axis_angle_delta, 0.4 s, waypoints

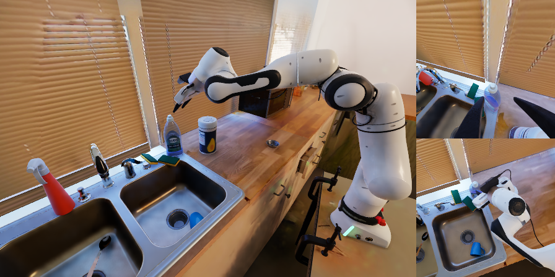R 826 116 555, 65 7 -76, 13 -99 2, 64. Camera 250 736 855, 48 -73 -49, -84 -54 -1

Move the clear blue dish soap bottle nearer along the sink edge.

position: 5.5 1.2 -6.5; rotation: 0.34 0.45 0.82 2.3; gripper: 6.3
